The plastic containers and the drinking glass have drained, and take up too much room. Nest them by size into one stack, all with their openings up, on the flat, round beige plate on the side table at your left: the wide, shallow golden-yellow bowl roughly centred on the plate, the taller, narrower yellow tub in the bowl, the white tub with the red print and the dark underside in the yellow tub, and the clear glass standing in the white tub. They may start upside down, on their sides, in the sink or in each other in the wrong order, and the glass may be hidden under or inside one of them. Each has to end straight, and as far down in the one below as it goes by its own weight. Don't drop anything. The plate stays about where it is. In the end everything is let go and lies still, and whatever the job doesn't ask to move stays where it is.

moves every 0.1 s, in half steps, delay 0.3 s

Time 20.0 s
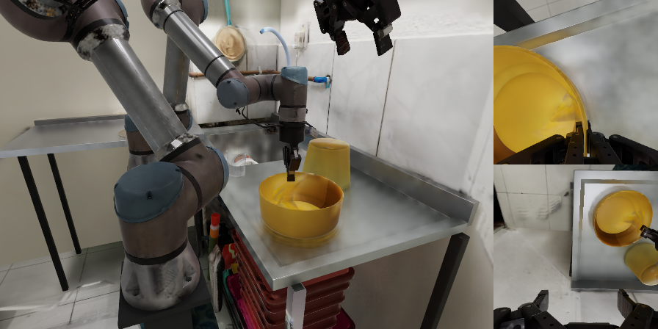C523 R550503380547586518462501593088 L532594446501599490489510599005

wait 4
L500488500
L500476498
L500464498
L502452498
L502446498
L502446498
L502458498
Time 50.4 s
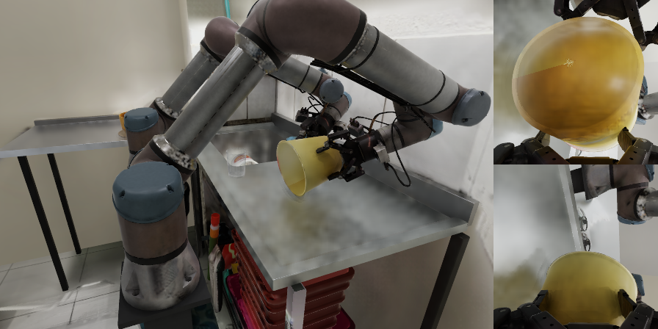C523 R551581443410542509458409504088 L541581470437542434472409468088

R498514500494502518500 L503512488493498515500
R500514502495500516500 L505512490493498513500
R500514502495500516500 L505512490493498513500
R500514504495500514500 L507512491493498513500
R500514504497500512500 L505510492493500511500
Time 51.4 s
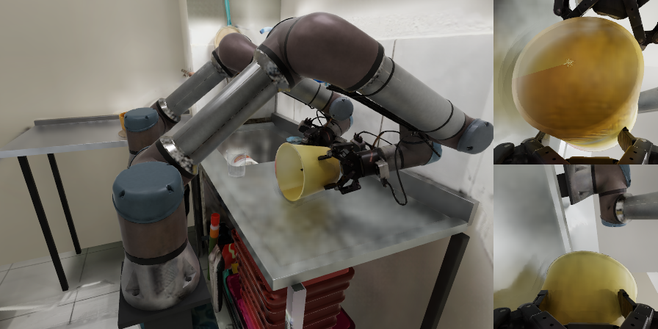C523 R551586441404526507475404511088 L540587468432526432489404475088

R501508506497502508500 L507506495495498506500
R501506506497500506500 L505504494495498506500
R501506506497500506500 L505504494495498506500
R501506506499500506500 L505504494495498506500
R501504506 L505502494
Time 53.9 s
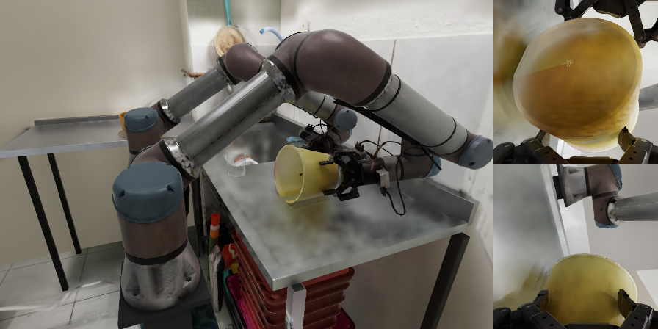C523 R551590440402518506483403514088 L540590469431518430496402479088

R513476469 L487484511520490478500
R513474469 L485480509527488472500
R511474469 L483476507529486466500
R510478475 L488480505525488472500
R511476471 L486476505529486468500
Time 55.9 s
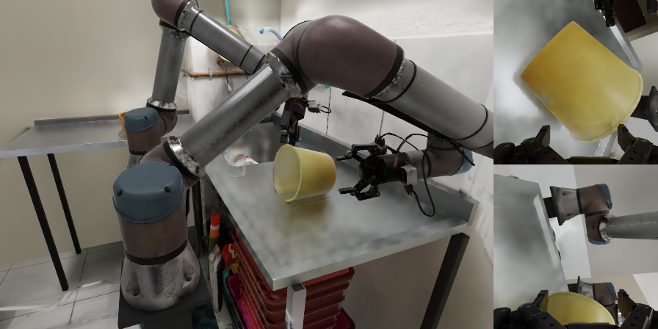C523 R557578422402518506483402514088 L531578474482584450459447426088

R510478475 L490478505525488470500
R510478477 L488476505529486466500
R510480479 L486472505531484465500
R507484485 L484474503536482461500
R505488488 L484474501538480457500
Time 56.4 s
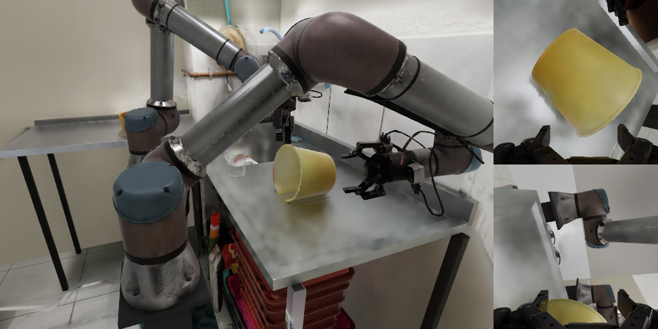C523 R558576418402518506483402514088 L529575475500593463457466416088

R505490492 L485480493540478455500
R503492494 L487486487540476453500
R502492496 L490492479542474454500
R502494496 L490496475540474453500
R502494498 L494498479531480465500
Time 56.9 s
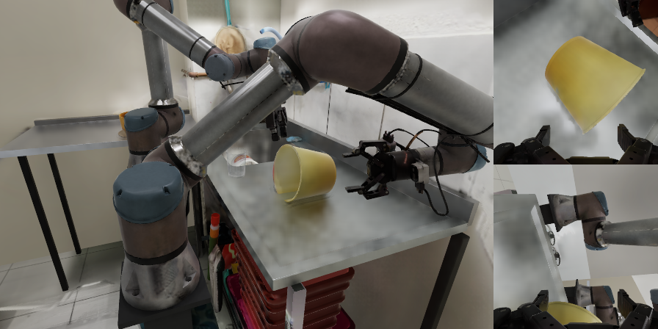C523 R559574417402518506483402514088 L526572475522596483461492408088

R502496498 L494500477529482464500
L494500479527482468500
L494500479525484470500
L494502479525484470500
L496502480525484472500
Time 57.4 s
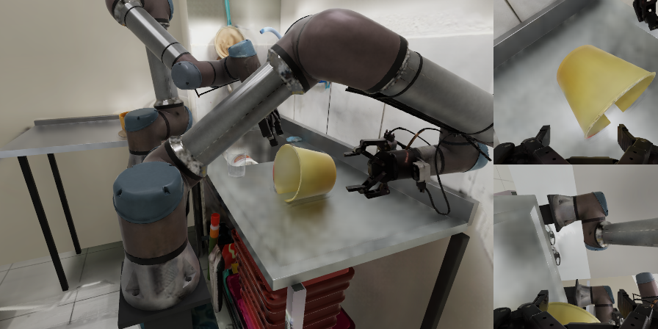C523 R559574416402518506483402514088 L525572471542591504473517405088

L496502482522484474500
L497502484520486476500
L497504486518486479460
L497506486516488479460
L497506488514488481460
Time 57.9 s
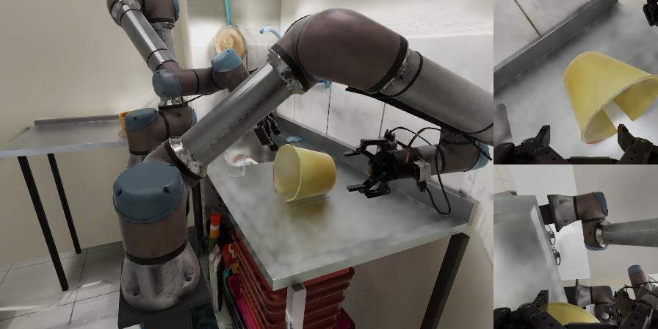C523 R559573416402518506483403514088 L524572469554582519484532406088

L497506488512488483490
L497506490510490483469
L499506490509490485484
L499504492507492489500
L499504494507494491500
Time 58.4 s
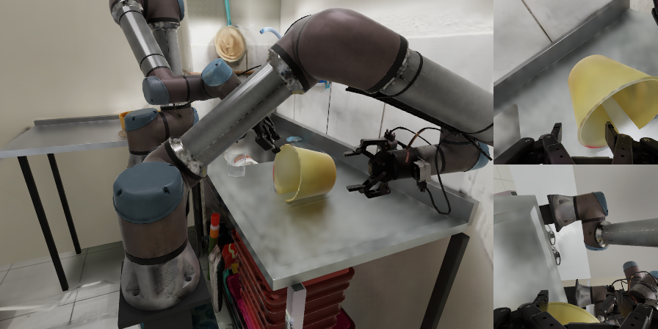C523 R559573416402518506483403514088 L524573467560575529494540408047

L499504494505494490500
L499504494505494490500
L501506494505494490500
L501506494505494490500
L501506494505494490500
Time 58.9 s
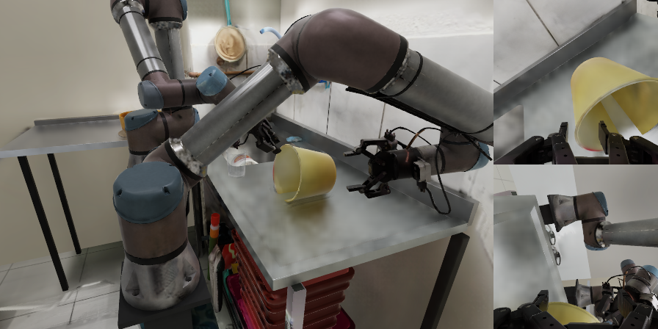C523 R559574416402518506483403514088 L524574466563570533500543410044

L501506494505494490500
L498504496505494492500
L498504496505494492500
L498504496505494492500
L499504494505494490500
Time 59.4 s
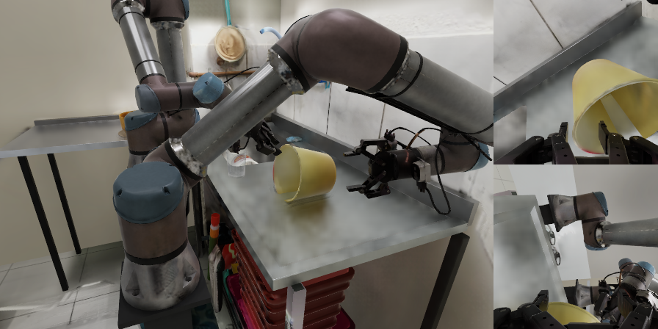C523 R559574416402518506483402514088 L524574465566566537505545411044

L501504494503496492500
L500502496503496494500
hold
hold
hold
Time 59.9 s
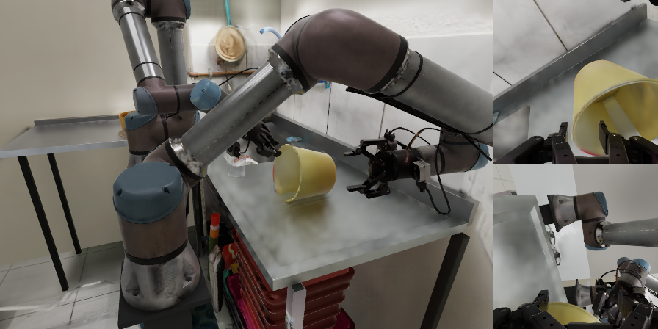C523 R559574416402518506483402514088 L523575464567562540509546412044

hold
hold
hold
hold
hold
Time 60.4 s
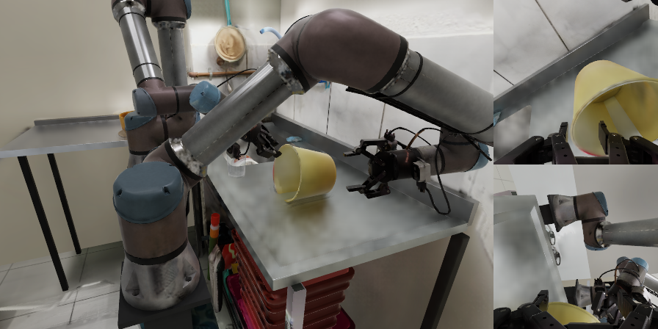C523 R559574416402518506483402514088 L523575464567562541511547412044

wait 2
L501504508
L503506514
L508512523
L511520531
L513520529500502500500
L520524528
L522526524
L524526522
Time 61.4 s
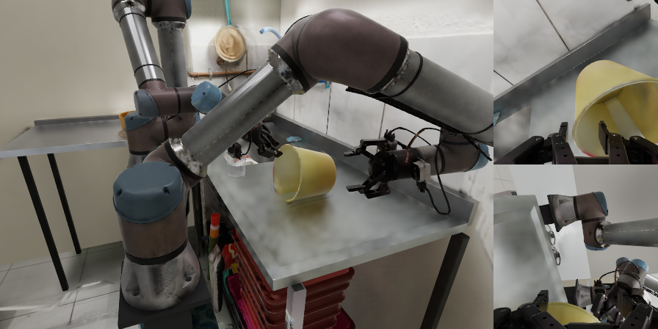C523 R559574416402518506483402514088 L525576466567562541510547412044

L524526520
L524526520
L519522516
L515516513
L509512509
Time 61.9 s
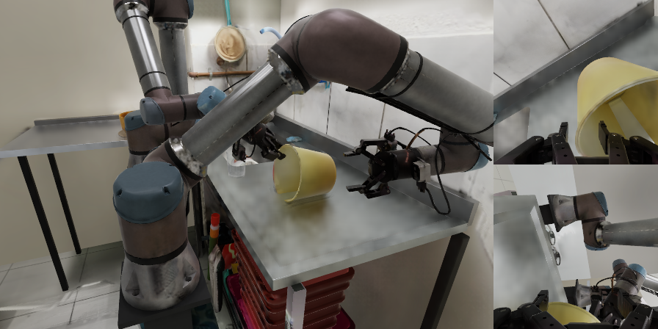C523 R559574416402518506483402514088 L528580469568562540510546412044

L505508507500500500460
L502506504500500500460
L502504504500500500460
L500504504
L500504504502500500469
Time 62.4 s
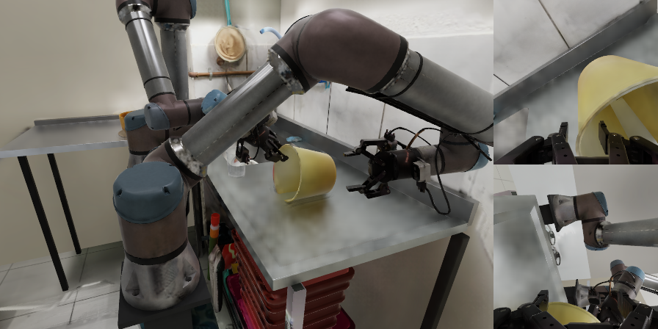C523 R559574416402518506483402514088 L530581471568562540510546412044

L498502502502500500484
hold
hold
hold
hold
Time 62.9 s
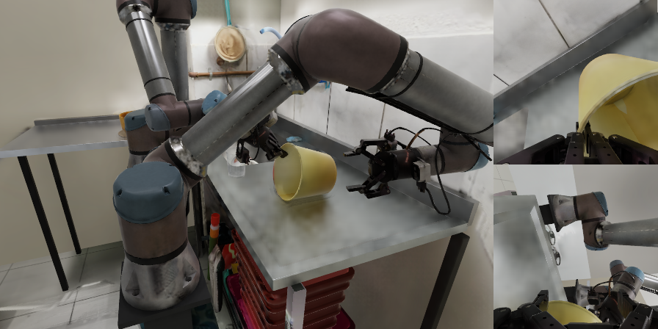C523 R559574416402518506483402514088 L530582471568562540510547412004

hold
hold
hold
L502488500
L502476500
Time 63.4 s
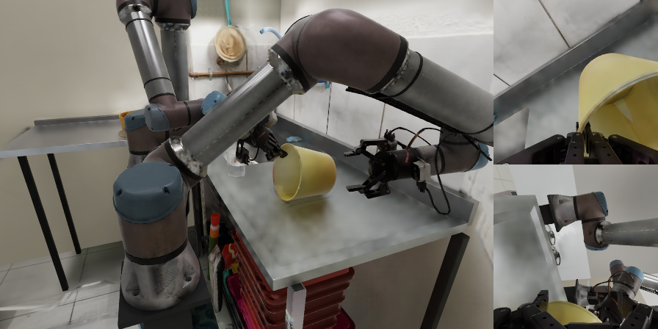C523 R559574416402518506483402514088 L530582471568561541510547412004

L502466500
L502456498
L502452500
L502452500
L502462500
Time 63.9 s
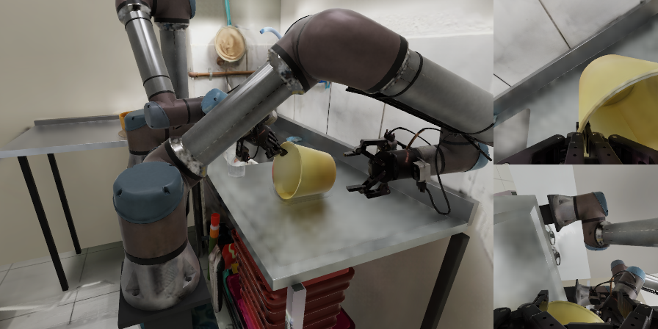C523 R559574416402518506483402514088 L530579471568561541510547412004

L502474498
L502484498
L502492498
L500496498
hold
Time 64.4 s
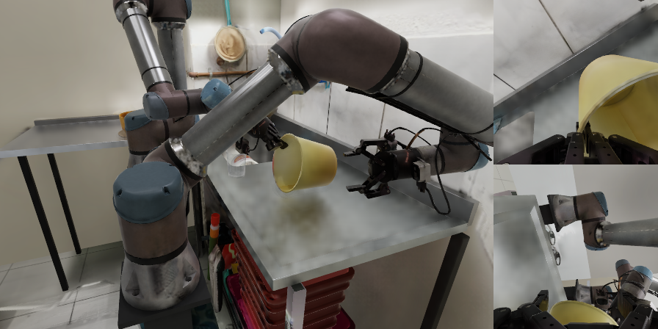C523 R559574416402518506483402514088 L530574471568561541510547412004

hold
hold
hold
hold
L501498510500498502496
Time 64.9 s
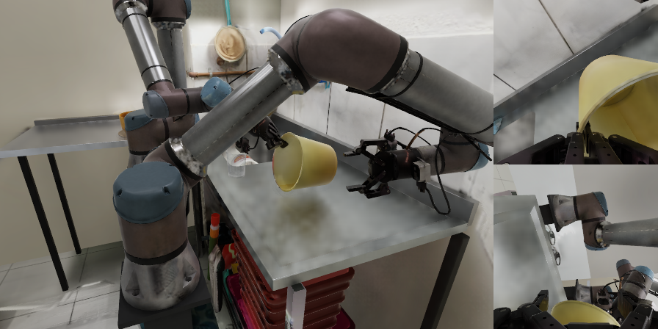C523 R559574416402518506483402514088 L530573471568561540510547412004

L505492537504496504496
L507480577507494509496
L507468629515490515496
L500454683520486522496
L486442732524482528496
L464430776525480536496
L464444724519484530496
L438436748519482534496
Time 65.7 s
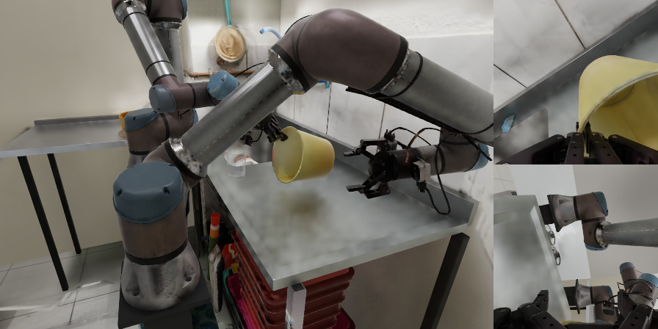C523 R559574416402518506483402514088 L531569488561563547510553416004

L404430767519482538496
L415444715515484531496
L378436742515482537496
L404452676511488529496
L364442703511486535496
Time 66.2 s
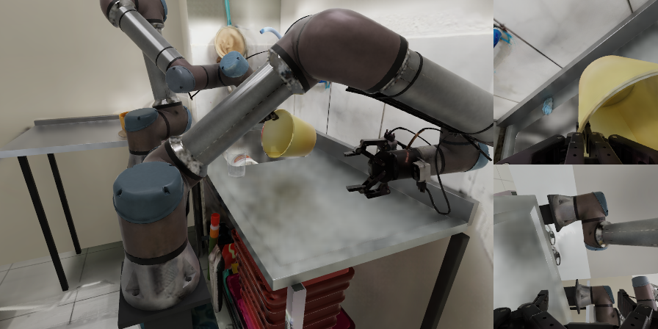C523 R559574416402518506483402514088 L523559526544567560508564423004

L320434721508484541496
L346446679507486535496
L305440688505484539496
L350456633502488528496
L311450640501488532496
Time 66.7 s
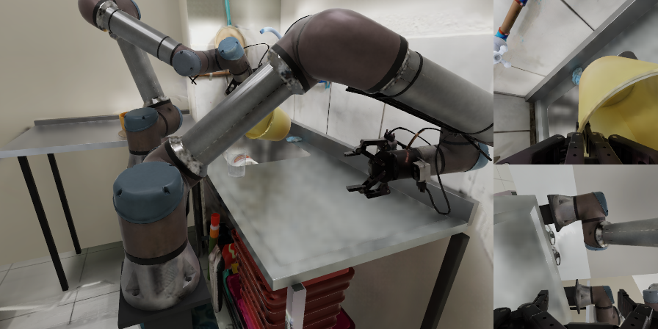C523 R559574416402518506483402514088 L503550557527570567501569427004

L277446637499486536496
L314456606497490530496
L291454598495488532496
L282454581493488532496
L273454568493488532496
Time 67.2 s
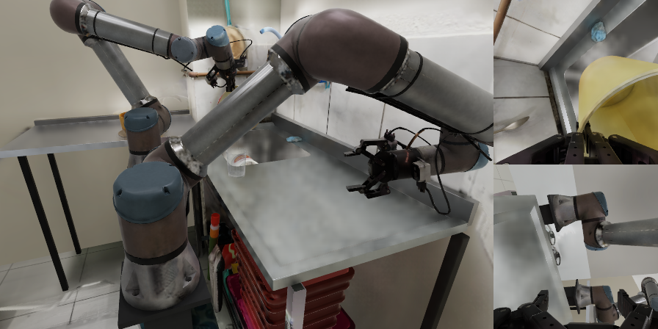C523 R559574416402518506483402514088 L475542580510572568495569428004

L281458553493490530496
L308466535494492524496
L356474521494494518496
L405484510495496512496
L445492505497498506496
